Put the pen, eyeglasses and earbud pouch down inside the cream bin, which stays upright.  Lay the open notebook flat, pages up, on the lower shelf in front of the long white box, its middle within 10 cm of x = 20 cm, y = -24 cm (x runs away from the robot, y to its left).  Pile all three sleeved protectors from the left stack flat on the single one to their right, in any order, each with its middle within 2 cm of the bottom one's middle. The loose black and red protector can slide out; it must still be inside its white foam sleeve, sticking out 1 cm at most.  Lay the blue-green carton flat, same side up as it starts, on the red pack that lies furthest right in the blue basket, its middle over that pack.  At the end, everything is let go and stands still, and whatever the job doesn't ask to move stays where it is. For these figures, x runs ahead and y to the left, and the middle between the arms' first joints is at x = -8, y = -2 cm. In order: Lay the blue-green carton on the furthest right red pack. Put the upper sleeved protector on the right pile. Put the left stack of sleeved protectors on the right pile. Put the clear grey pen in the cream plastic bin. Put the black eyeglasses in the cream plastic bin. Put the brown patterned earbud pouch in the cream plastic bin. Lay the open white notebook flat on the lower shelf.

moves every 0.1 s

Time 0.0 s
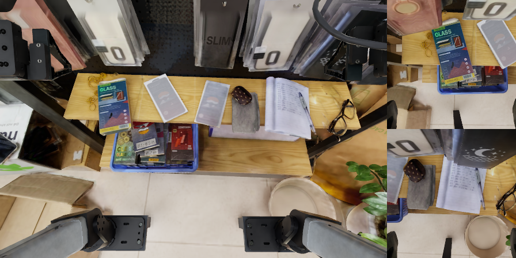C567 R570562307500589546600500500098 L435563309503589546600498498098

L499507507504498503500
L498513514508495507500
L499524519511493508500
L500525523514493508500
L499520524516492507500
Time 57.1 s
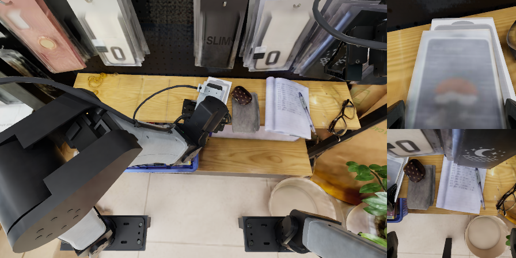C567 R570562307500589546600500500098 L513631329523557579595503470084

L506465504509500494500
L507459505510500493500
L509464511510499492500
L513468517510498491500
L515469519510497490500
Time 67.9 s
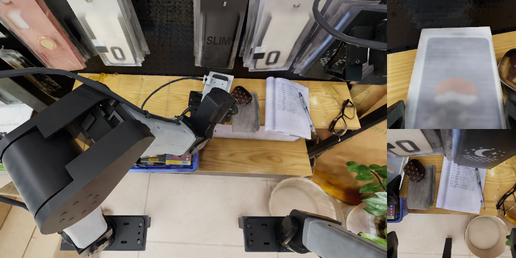C567 R570562307500589546600500500098 L518628336525552582596499471084

L497511496498500503500
L497511495498500503500
L497511496498500503500
L497511495498500503500
L497511495498500503500
L497511496498500503500
L497511495498500503500
L497511495498500503500
L497511496498500503500
L497511495497500503500
L497511495497500503500
L497511495498500503500
L497511496498501503500
L496518493496501504500
L495522490495502506500
L494526488494502506500
L494527488494502507500
L494526488494502507500
L494526488494502506500
L494526489494502506500
L494526489494502506500
L496519492496501504500
L497511496498500503500
L497511496498501503500
L497512495498501503500
L497512495498501503500
L497512495498501503500
L497512495498501503500
L497512495498501503500
L497511495498500503500
L497511496498500502500
L497511496498500502500
L497511496498500502500
L497511496498500502500
L497511496498500502500
L498510496498501502500
L498507497
L499505498
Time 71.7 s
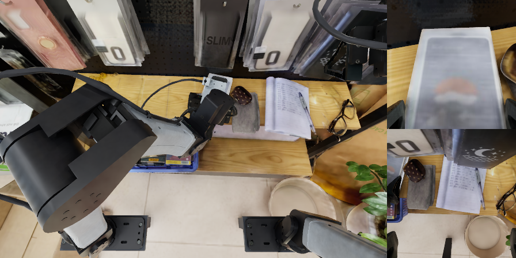C567 R570562307500589546600500500098 L517629335525552582596500471084

L499505498
L499505498
L499505498
L499505498
L499505498
L499505498
L499505498
L499505498
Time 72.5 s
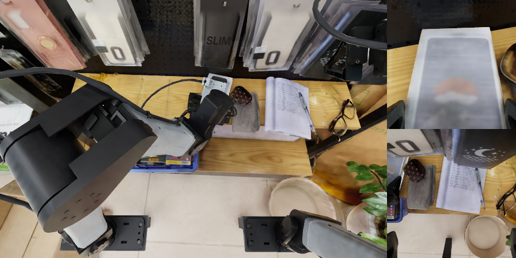C567 R570562307500589546600500500098 L517629335525552582596499471084

L500504498
R504506504504500502491 L500504498498500502515
R509512508508499503491 L500504498498500501515
R514523511510500505481 L497497492498499502510
R517526515512500504486 L496487487
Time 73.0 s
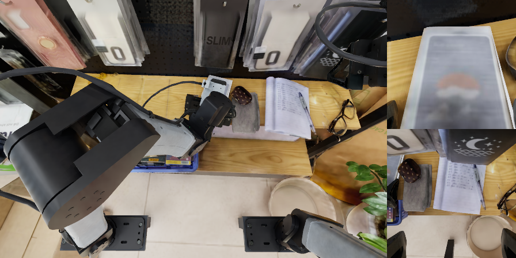C567 R573569307499588547600503496080 L516632334523554581596501471097

R515525518513499504493 L494480484
R515525520514498503485 L492473482501498501500
R516526520515498503485 L493468482502497500500
R517527519515498503492 L494463484503496499500
R512515517514497501500 L496466490504496498500
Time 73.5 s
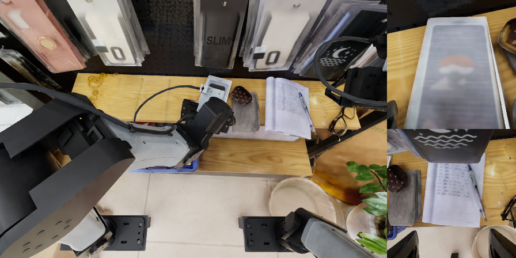C567 R581585310495585553599510493062 L514628327522557579595503470097

R511515516514497501484 L487467489503496498500
R511519515514497501484 L479469487502495498500
R514529512513498503491 L472467482501495498500
R511522512511497502500 L478467488502495497500
R511521511512497502487 L475470488501496497500
